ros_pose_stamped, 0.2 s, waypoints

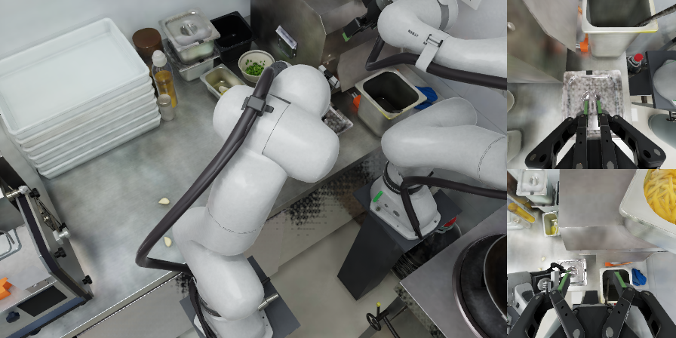R 348 -364 375, 46 2 -89, -1 -100 -3, 91. L 314 -228 135, 3 -52 -85, -100 -4 -1, 20. Camera -319 431 1233, 44 -29 -85, -55 -83 0
right_pose: {position: {x: 0.3483, y: -0.3644, z: 0.3752}, orientation: {x: -0.972, y: 0.008, z: -0.234, w: 0.012}}
right_gripper: {position: 0.0908}
left_pose: {position: {x: 0.3141, y: -0.2285, z: 0.1352}, orientation: {x: 0.695, y: -0.666, z: 0.199, w: 0.186}}
left_gripper: {position: 0.0203}

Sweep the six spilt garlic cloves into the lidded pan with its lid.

left_pose: {position: {x: 0.3164, y: -0.2375, z: 0.1385}, orientation: {x: 0.687, y: -0.669, z: 0.202, w: 0.198}}
left_gripper: {position: 0.0211}
